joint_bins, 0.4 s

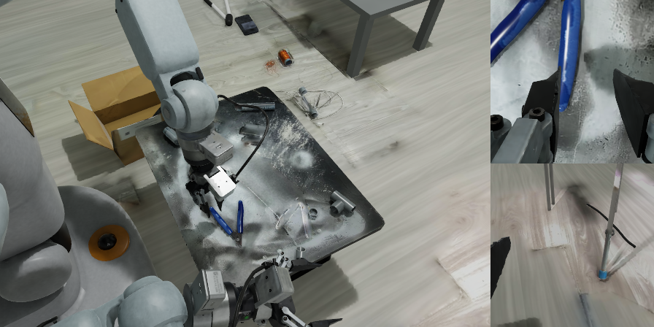R joints -97 73 44 130 27 -18 18, 418 -393 448, 92 -28 -27, -29 -96 -1, 92. L joints -45 -83 101 -102 -110 38 -9, 350 -76 316, 1 -17 -99, -98 -20 2, 31. Camera 171 -535 1096, 31 55 -78, 87 -50 0

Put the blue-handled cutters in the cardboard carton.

128 128 128 128 128 128 128 255 125 128 141 130 157 111 151 88
